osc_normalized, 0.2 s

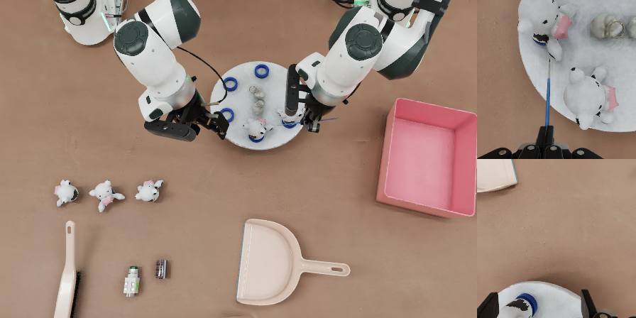R 503 -62 213, 13 31 -94, -32 -89 -34, 78. L 451 194 174, -2 -15 -99, -100 10 0, 3. Camera 871 32 1047, -34 -2 -94, 0 100 -2

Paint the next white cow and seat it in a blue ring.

[0.096, -0.152, 0.030, 0.119, 0.102, 0.031, -0.75, 0.000, 0.001, 0.006, -0.001, 0.009, -0.001, 1.00]
